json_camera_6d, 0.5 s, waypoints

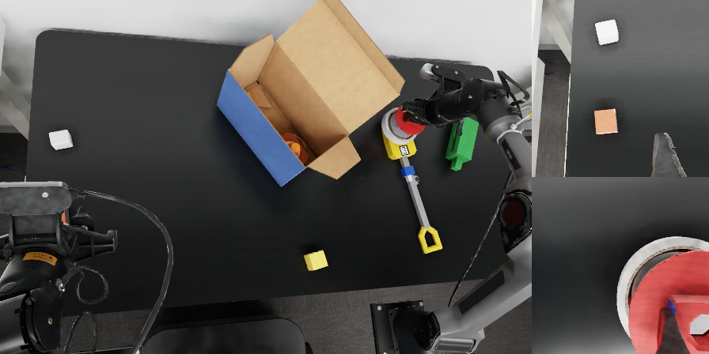R 351 -141 932, -22 2 98, 96 16 22, 36. L -271 54 533, -24 -35 90, 97 0 26, 38. Camera 850, 25 -24 -94
{"right": {"position": [0.351, -0.141, 0.932], "rotation": [0.154, -0.987, 0.050, 0.963, 0.162, 0.215], "gripper": 0.036}, "left": {"position": [-0.271, 0.054, 0.533], "rotation": [0.087, -0.936, -0.341, 0.967, -0.003, 0.256], "gripper": 0.038}}

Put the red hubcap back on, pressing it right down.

{"right": {"position": [0.346, -0.134, 0.954], "rotation": [0.154, -0.987, 0.052, 0.962, 0.162, 0.219], "gripper": 0.000}, "left": {"position": [-0.271, 0.054, 0.533], "rotation": [0.087, -0.937, -0.339, 0.967, -0.003, 0.256], "gripper": 0.038}}
